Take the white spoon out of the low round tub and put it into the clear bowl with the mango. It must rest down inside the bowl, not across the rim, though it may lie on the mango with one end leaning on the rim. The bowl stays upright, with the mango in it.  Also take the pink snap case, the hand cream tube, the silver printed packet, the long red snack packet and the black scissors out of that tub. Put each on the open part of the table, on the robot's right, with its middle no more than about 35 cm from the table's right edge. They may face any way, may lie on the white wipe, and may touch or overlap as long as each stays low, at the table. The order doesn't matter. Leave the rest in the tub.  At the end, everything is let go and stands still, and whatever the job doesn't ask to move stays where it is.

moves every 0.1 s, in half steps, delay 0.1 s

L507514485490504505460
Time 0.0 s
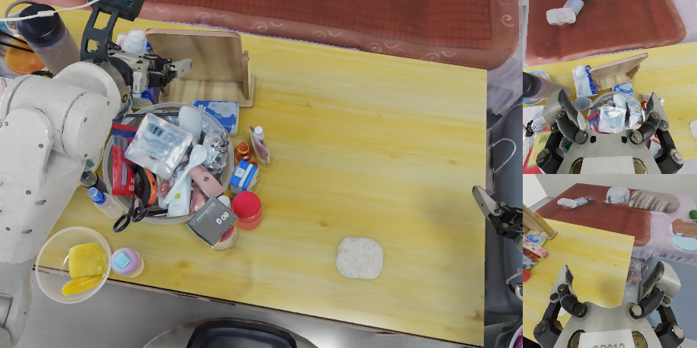C571 R599663310490529595599499511126e589679181 L460653358525558577595499470126e406660258

L515528470479506510460
L520536462471508515460
L522540460469510515460e471452533
L524540457469510515460e440416540
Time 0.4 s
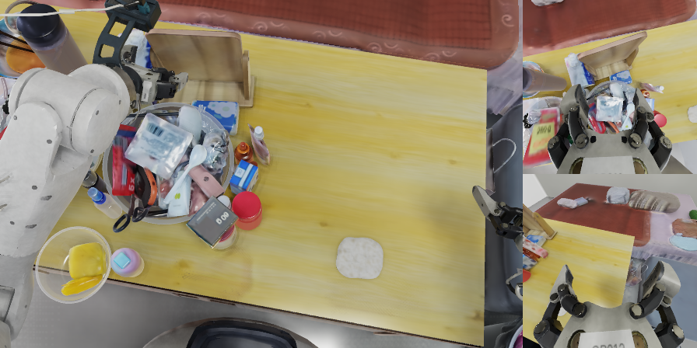C571 R599663310490529595599499511126e589679181 L463659352524572565594500465076e406657262

L514542458470508519474
L512542459470510521489
L514544458470510519500e478406544
L514544460470508519500
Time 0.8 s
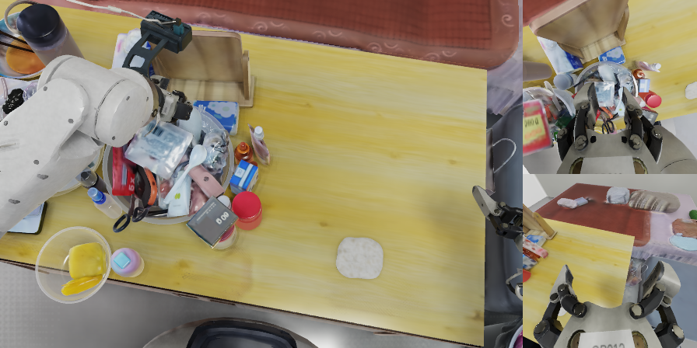C571 R599663310490529595599499511126e589679181 L468668342520587545591500458043e398641270

L514546460470508521500
L514550462470510519500
L511550469470510519500
L508552477470508517500e538448538
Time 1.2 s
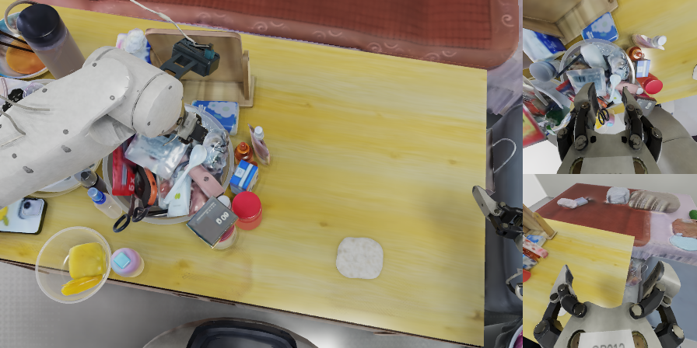C571 R599663310490529595599499511126e589679181 L472678333512597523588501452042e400628278

L505550485470508517500
L498540498478508516500
L496530500483506512500e537474522
L496514502493502507500
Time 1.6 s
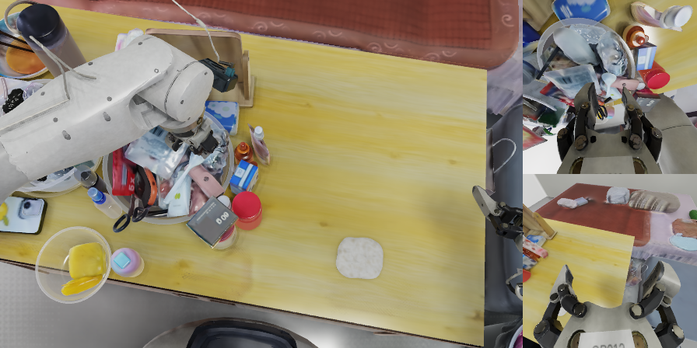C571 R599663310490529595599499511126e589679181 L473688329502600501584499446042e407621284

L495504507
hold
hold
hold
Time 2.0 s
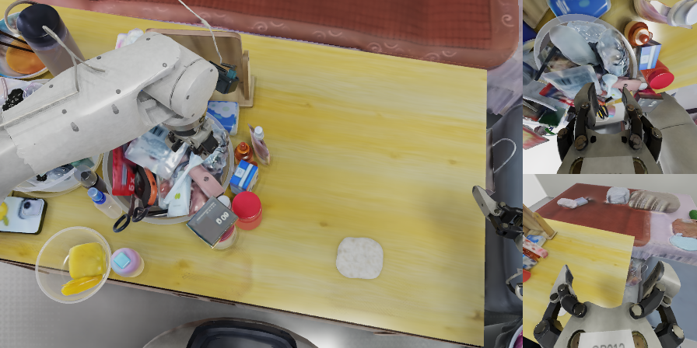C571 R599663310490529595599499511126e589679181 L473688330500600501584500446042e409619285

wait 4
L500506500
L502512500
L500516500
L500516498e502478504
L500516498498498500500e503472506
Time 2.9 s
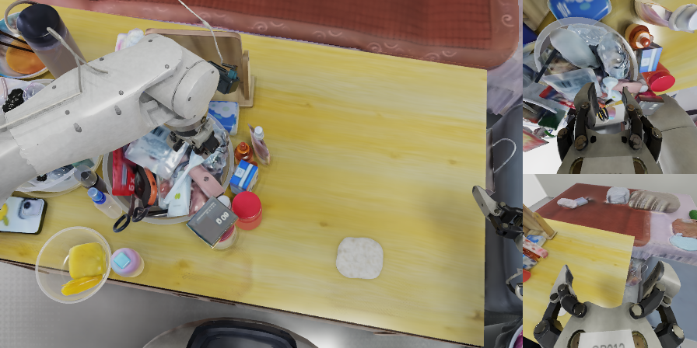C571 R599663310490529595599499511126e589679181 L473690330501600501584500446042e410619285

L492514503
L496514500
L500514498
L500516498e504480504
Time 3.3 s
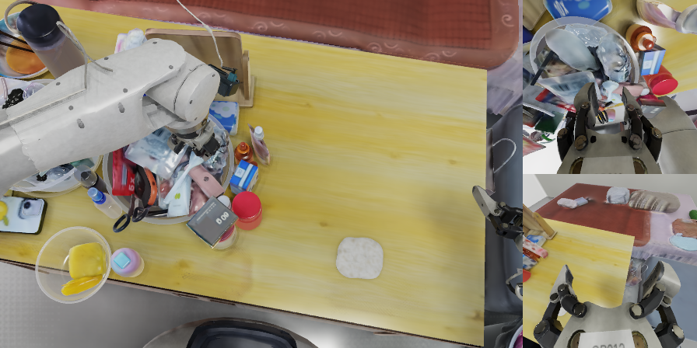C571 R599663310490529595599499511126e589679181 L473692330500600501585500447042e410616286

L500516498e504474504
L494512503
L496514500
L500512498
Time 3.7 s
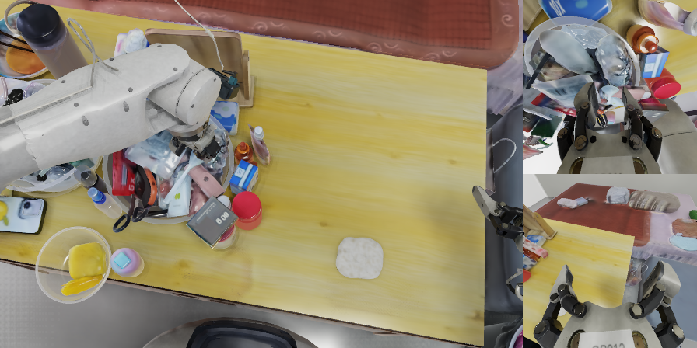C571 R599663310490529595599499511126e589679181 L473695330500600501585500447042e411613286

L500508496e502490502
L500504496e500488502
hold
hold
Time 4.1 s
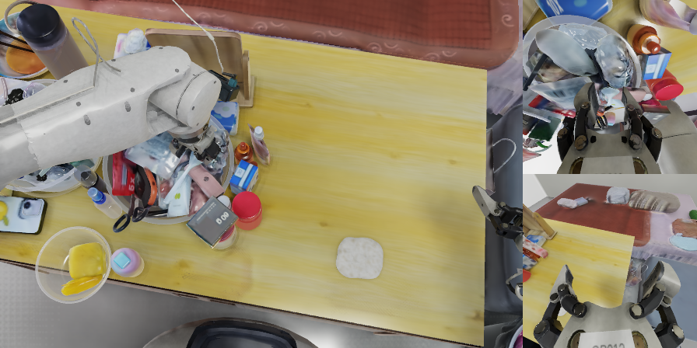C571 R599663310490529595599499511126e589679181 L473696330500600501585500447042e412613286

hold
hold
L500502498500500498460
L500500498500500498460
L498500500500500500471
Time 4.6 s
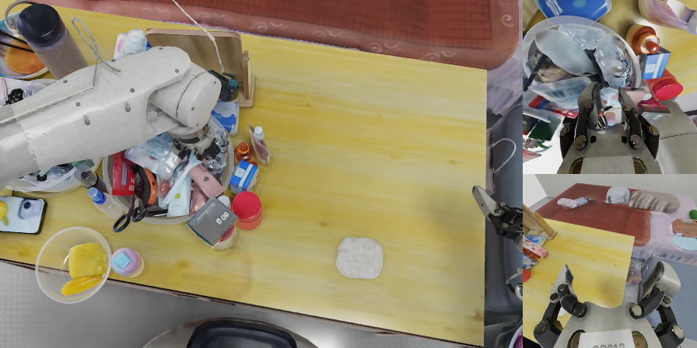C571 R599663310490529595599499511126e589679181 L473696330501600501585500447030e411612286

L500500500500500500472
L500500500500500500472
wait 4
L500476500
L498450500
L487428495500494498490
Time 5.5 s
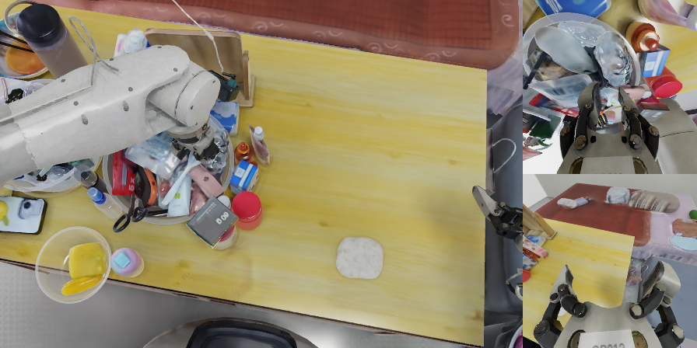C571 R599663310490529595599499511126e589679181 L473694329500600500584500447029e410611286

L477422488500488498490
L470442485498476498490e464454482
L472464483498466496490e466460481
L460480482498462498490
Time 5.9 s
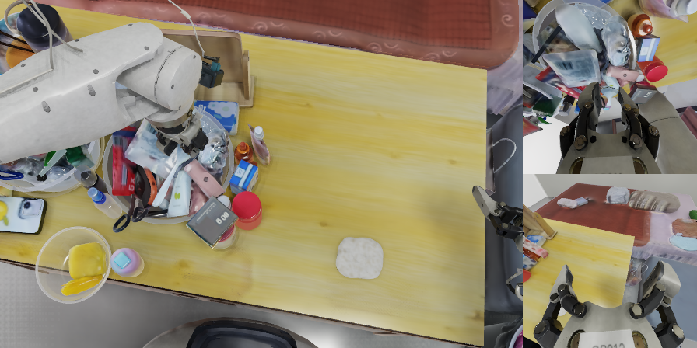C571 R599663310490529595599499511126e589679181 L468681326503600498592497461018e404604283

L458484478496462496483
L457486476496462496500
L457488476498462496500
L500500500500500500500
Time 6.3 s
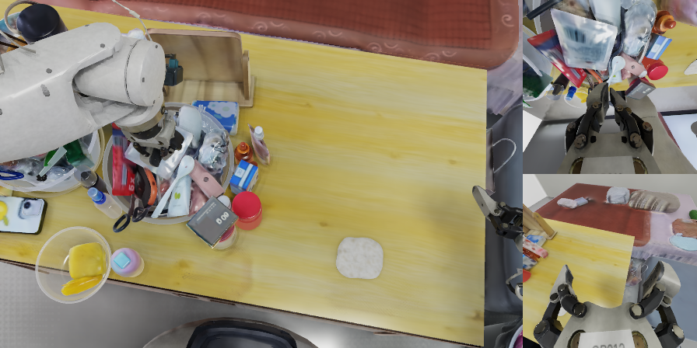C571 R599663310490529595599499511126e589679181 L460679322505600496599494485000e397602279

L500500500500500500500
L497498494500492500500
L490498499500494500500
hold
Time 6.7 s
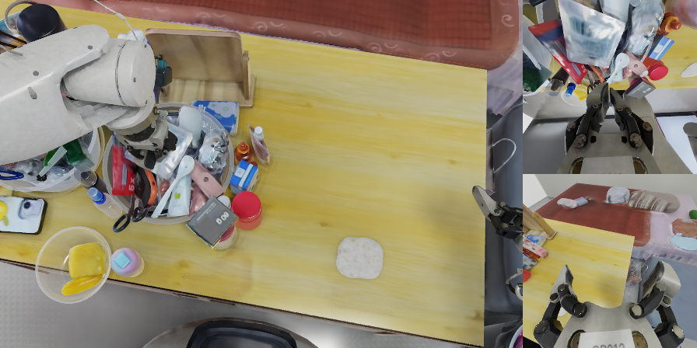C571 R599663310490529595599499511126e589679181 L459678321505600496599494489000e395602277

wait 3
L507496505497510494539
L513490511493522491539
L518498514491528489529
L518508514491528489510
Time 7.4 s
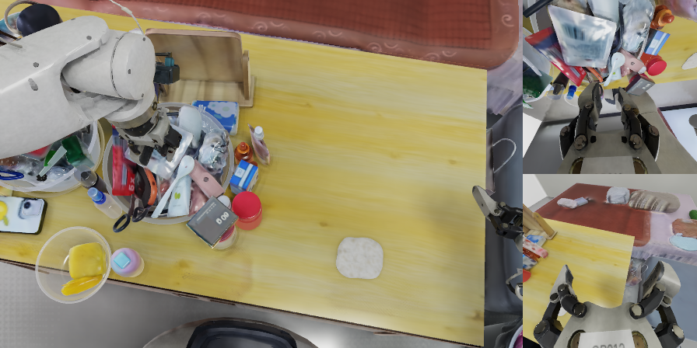C571 R599663310490529595599499511126e589679181 L461678322509599492597489478033e396602278

L515522512489526489500e530496519
L517532512489528489500e536496520
L510540517493526491500
L510544515493522491500
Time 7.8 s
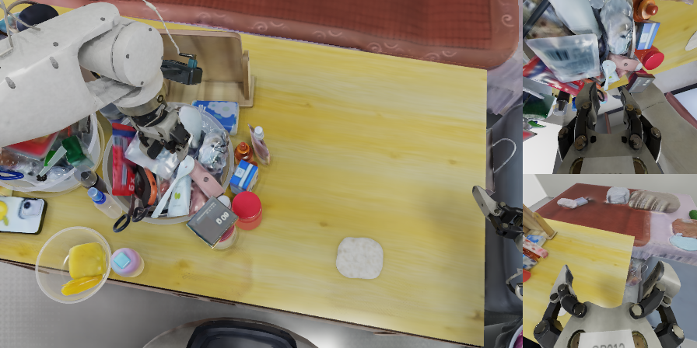C571 R599663310490529595599499511126e589679181 L465683325515597481587478456038e403604282

L507540507491516493500
L506528503493512495500
L502514502498506498500e515494507
L500506500e508488503
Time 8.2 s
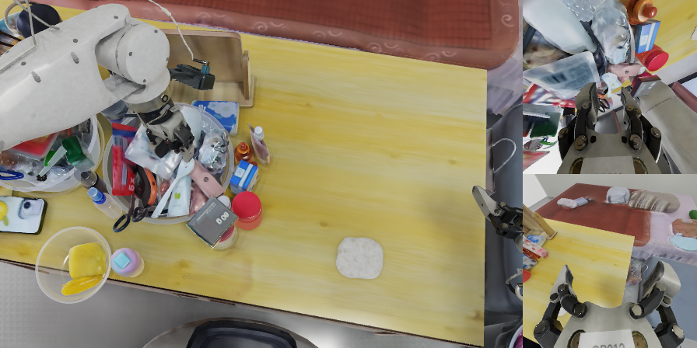C571 R599663310490529595599499511126e589679181 L467688326517595476582472450038e407607285

L496500502
hold
hold
hold
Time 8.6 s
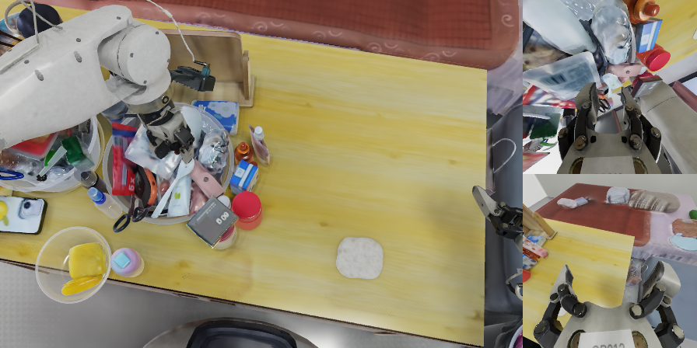C571 R599663310490529595599499511126e589679181 L466689326517596476582473449038e408605285

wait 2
L502506500
L502512498
L504516496
L501516494
L501516494e508490503
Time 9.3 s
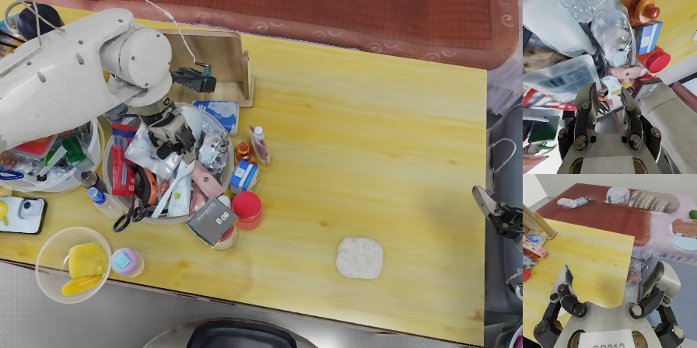C571 R599663310490529595599499511126e589679181 L467690326517596476582473449038e408606285

L501518494e511488505
L500514498
L502512496
L504514496
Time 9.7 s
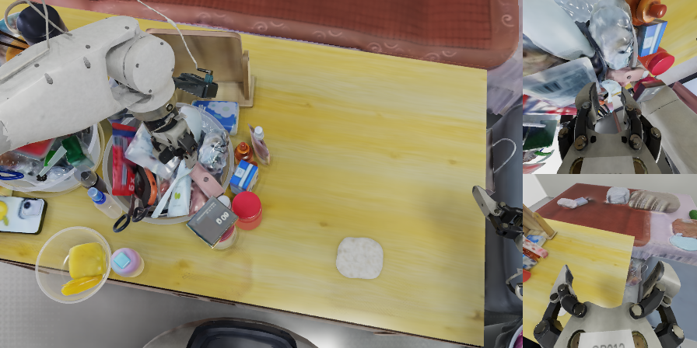C571 R599663310490529595599499511126e589679181 L467693325517596476582473450038e409605285

L502516496
L501516494
L502516496e508494503
L500514496e508492503
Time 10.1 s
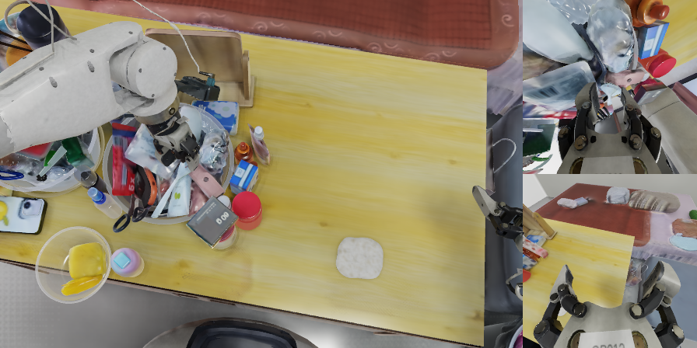C571 R599663310490529595599499511126e589679181 L468695324517595476582472450038e410605286

L498506498
hold
hold
hold
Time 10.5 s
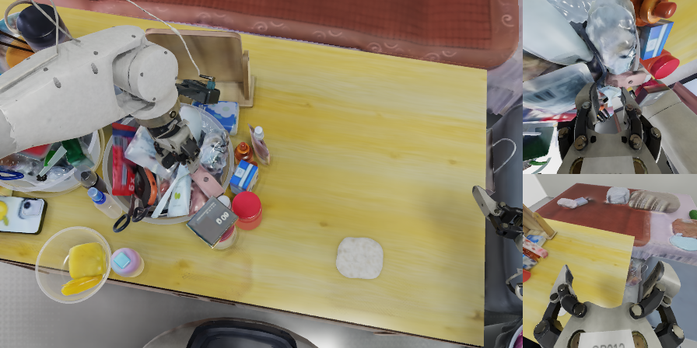C571 R599663310490529595599499511126e589679181 L468697324517596476582473450038e410604286

L502500500500498500461
L500500500500498500461
L500500500500500500472
L500500500500500500472
